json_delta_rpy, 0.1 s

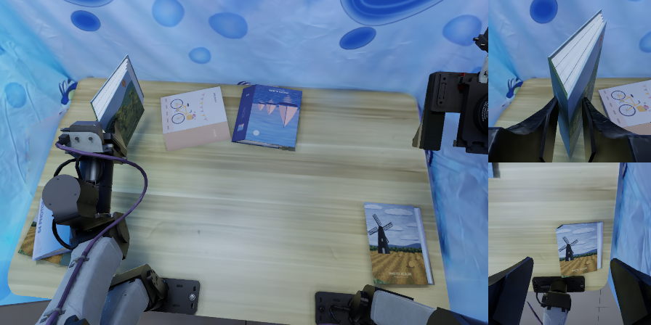R 270 -280 308, 47 -2 -88, -3 -100 1, 87. L 328 331 201, 99 12 11, 14 -97 -18, 26. Camera 53 0 723, 36 7 -93, 8 -100 -4

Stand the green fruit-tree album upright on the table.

{"left": {"position": {"x": -12.8, "y": 16.6, "z": -11.2}, "rotation": {"roll": -2.2, "pitch": 2.1, "yaw": -0.5}, "grip": 0.00}}
